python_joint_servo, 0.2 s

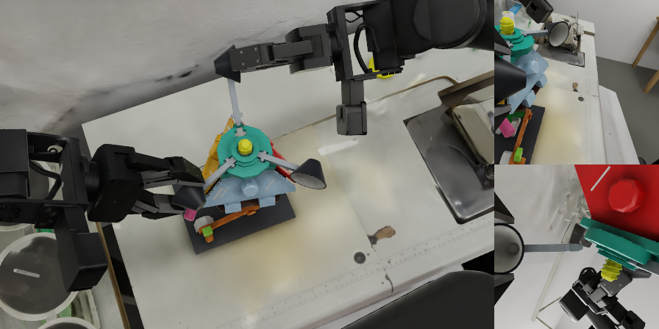R joints 93 -121 -72 -99 49 -17 -41, 460 -72 291, 20 98 2, -46 8 88, 51. L joints 66 132 47 -101 1 -48 -15, 335 56 243, -21 -76 -61, -20 64 -74, 51. Camera 148 47 799, 32 -14 -94, -39 -92 0
right.servo_j([1.615, -2.111, -1.250, -1.721, 0.859, -0.298, -0.716])
right.gripper.move(0.051)
left.servo_j([1.147, 2.301, 0.820, -1.770, 0.014, -0.846, -0.258])
left.gripper.move(0.051)

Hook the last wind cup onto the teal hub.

right.servo_j([1.624, -2.115, -1.244, -1.715, 0.857, -0.303, -0.731])
right.gripper.move(0.010)
left.gripper.move(0.011)
